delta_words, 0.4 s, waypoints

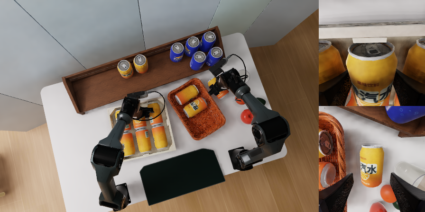R 302 1049 264, 8 99 11, 80 -13 59, 72. L -106 1117 110, 4 98 -19, 98 0 21, 65. Camera 1152, 0 99 15, 100 0 0

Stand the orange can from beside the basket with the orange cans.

R right 0 tipaway 0 close 1 L up 57 away 4 tipaway 3 tipright 1 close 41
